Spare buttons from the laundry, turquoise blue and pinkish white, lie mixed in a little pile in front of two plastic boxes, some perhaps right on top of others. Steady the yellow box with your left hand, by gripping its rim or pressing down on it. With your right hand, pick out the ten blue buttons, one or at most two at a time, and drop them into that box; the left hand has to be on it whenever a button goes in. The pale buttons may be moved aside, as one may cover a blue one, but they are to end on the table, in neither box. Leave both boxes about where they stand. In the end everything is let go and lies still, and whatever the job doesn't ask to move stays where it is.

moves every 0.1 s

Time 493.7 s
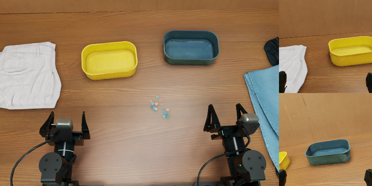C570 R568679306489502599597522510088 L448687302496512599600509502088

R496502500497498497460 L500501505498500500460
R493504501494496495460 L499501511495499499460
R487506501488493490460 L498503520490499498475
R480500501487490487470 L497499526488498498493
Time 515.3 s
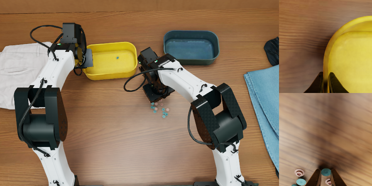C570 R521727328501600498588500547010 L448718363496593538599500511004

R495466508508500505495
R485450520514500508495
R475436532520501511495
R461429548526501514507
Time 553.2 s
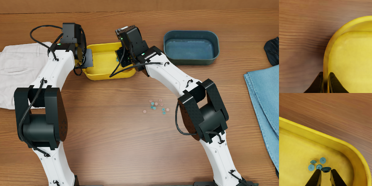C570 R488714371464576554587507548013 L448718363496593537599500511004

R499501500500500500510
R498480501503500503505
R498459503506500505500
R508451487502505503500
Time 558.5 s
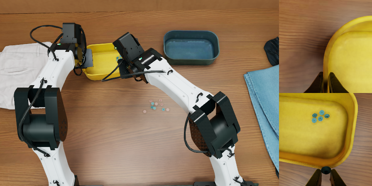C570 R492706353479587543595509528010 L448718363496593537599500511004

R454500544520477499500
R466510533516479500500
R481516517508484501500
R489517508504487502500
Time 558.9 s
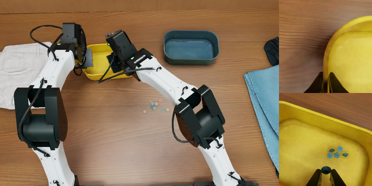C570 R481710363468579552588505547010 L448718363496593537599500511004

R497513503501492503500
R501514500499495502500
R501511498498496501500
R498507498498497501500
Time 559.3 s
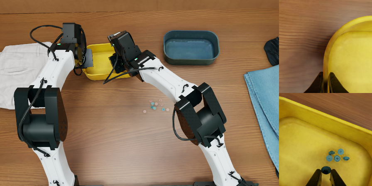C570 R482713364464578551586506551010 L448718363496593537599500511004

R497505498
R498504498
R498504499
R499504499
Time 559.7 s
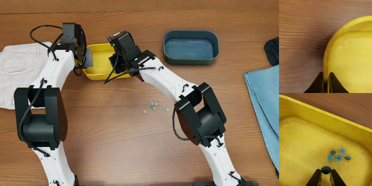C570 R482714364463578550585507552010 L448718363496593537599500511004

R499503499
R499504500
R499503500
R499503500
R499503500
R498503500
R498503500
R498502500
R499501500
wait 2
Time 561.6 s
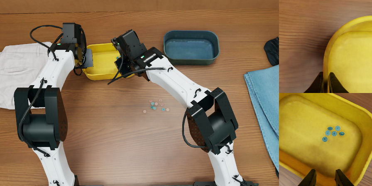C570 R489707355468585542582503557021 L448718363496593537599500511004

R550474442493480480500
R551487440491478478500
R552492440491477477500
R553491442492477477500
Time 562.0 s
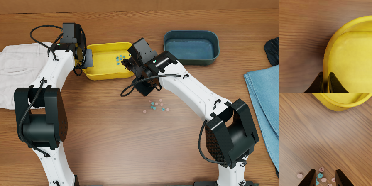C570 R510706331487598517566496575021 L448718363496593537599500511004

R551500448492478479500
R549511453492480481500
R535525470493485487500
R523532485494490494500
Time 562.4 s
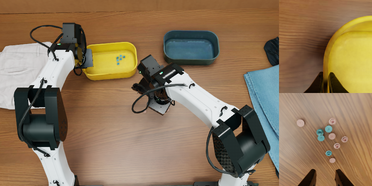C570 R523714316502600503550496586021 L448718363496593537599500511004

R512526497497495498500
R508525499496497499500
R505520498496498499500
R503514497497499500500
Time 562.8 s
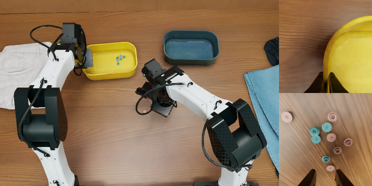C570 R526721316504600500548498588021 L448718363496593537599500511004

R501507498
R500504498
R500503498
R500502497
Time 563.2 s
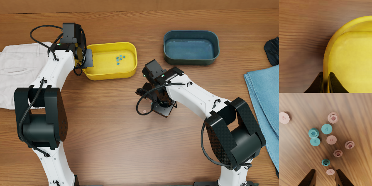C570 R526723316503600500548499588021 L448718363496593537599500511004

R500501497
R500501498
R500501498
R500501498
R500500498
R500500498
R500500498
R500500498
R500500498
R500500498
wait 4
R501504501499506501500
R502509503499513502500
R502512503499513501500
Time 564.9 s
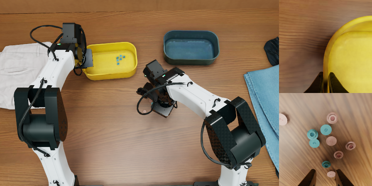C570 R526725316502600499552500586021 L448718363496593537599500511004

R502512501499510500500
R500508500499506500500
R500504500500504500500
R499502501
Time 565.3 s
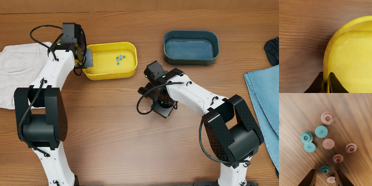C570 R527727316502600498555501583021 L448718363496593537599500511004

R500502501
hold
hold
hold
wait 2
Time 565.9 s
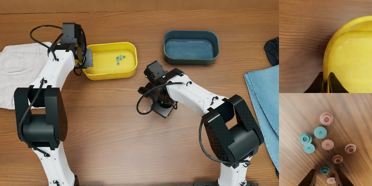C570 R527727316502600498557501582021 L448718363496593537599500511004

hold
hold
hold
hold
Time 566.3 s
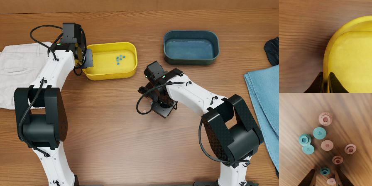C570 R527727316502600498557501582021 L448718363496593537599500511004

hold
R500501500500500500495
R500501500500500500495
R500501500500500500494
R500501500500500500494
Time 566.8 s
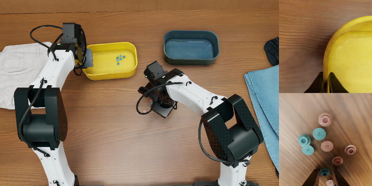C570 R527728316502600498558500582014 L448718363496593537599500511004

R497486504504500503495
R495471508508500505495
R484461520511503509495
R472452534515507512495
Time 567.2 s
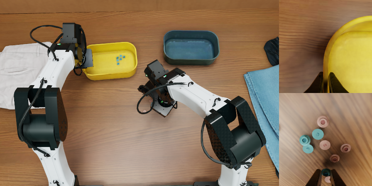C570 R525724319499600502559499581010 L448718363496593537599500511004

R460446548517511514495
R453441554518514516495
R449447554518515517507
R448459551516516516500
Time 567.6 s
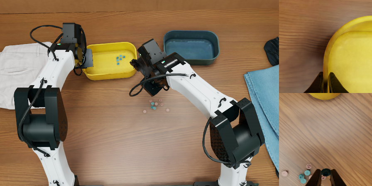C570 R513709337485596524571494570010 L448718363496593537599500511004

R444475549514516515500
R441483550514516515500
R441487551515517515500
R444489551515518514500
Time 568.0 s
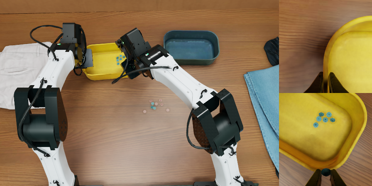C570 R494706355474587541582498557010 L448718363496593537599500511004

R457499542512514513500
R470508533509510513500
R486513519504505509500
R493514508501501507500
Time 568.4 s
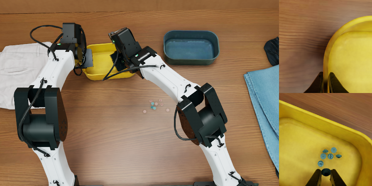C570 R484711365467579552587504550010 L448718363496593537599500511004

R498511502500499504500
R502512500498498503500
R502508500
R500505500
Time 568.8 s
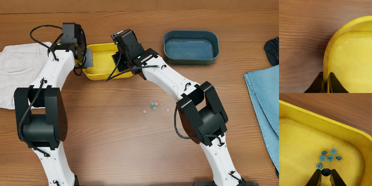C570 R485714366465578551586507550010 L448718363496593537599500511004

R499504499
R498503499
R498502499
R499502499
R499502499
R499501499
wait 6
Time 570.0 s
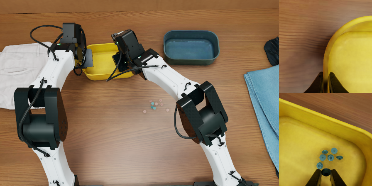C570 R485714366464579550586508550010 L448718363496593537599500511004

R499501500500499500514
R499501500501499500511
R498480501504499502505
R498460502507500504500
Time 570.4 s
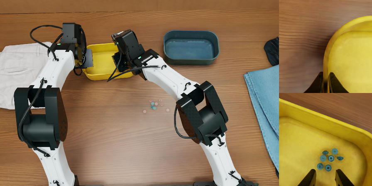C570 R485714366463578550586508550021 L448718363496593537599500511004

R507449486503500500500
R517440470499500497500
R527443452495500492500
R530452444493499489500
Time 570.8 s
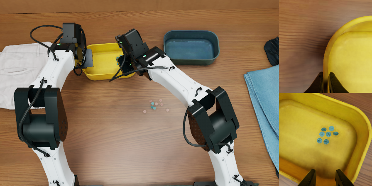C570 R493706354470586542587506549021 L448718363496593537599500511004

R534471438489499485500
R533485435488499483500
R533491434488499482500
R535490435488500483500
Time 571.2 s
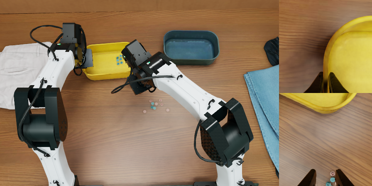C570 R505707334487597523586500551021 L448718363496593537599500511004

R533499444488501485500
R532511452488501488500
R522524471491500493500
R514529485493500497500
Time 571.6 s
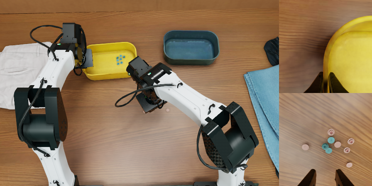C570 R516715316504600504586495551021 L448718363496593537599500511004

R506523495496500500500
R504522499496499501500
R504518498496499500500
R503512499
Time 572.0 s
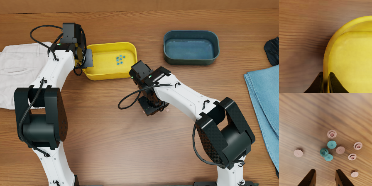C570 R517722316503600500586497551021 L448718363496593537599500511004

R501506499
R501503500
hold
hold
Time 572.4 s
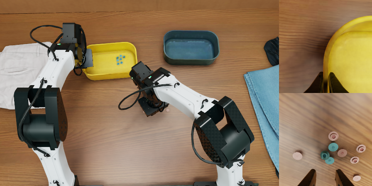C570 R517724315503600499586498552021 L448718363496593537599500511004

hold
hold
R502505501499497501500
R503509501498495502500
R503511500498496501500
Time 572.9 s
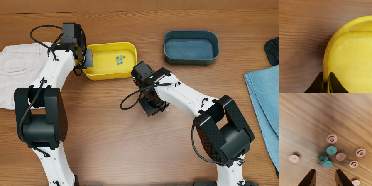C570 R518725316502600499585499553021 L448718363496593537599500511004

R502510499499497500500
R500506499
R499502499
hold
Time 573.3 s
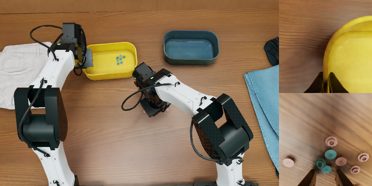C570 R519727316502600498584499555021 L448718363496593537599500511004

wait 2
R499500499500500500495
R499500499500500500495
R499500499500500500494
R499500499500500500494
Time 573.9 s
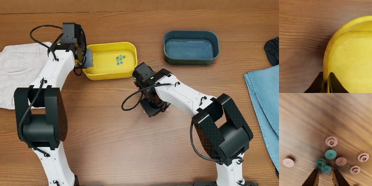C570 R519727316502600498584499555014 L448718363496593537599500511004

R496485503504500503495
R493470507507499506495
R486459521512500508495
R478450534516502510495
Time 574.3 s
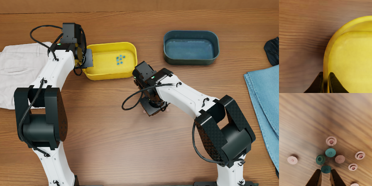C570 R517724318499600502584500555009 L448718363496593537599500511004

R470444549519503512495
R467440557522504512495
R466445561522506512507
R467454563521507511500
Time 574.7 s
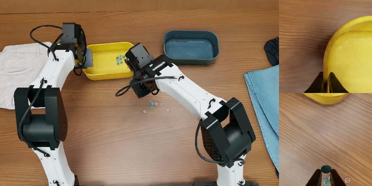C570 R505709334485596522584501554010 L448718363496593537599500511004

R467472563520508509500
R467484563519509508500
R467491563519509509500
R465491563519509509500
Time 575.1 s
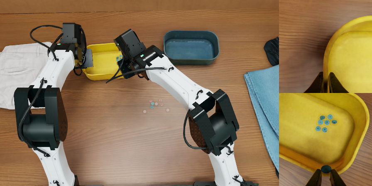C570 R492706355475587542587501550010 L448718363496593537599500511004

R475500550514506509500
R485509538510503510500
R497514522505501508500
R506516512501500506500
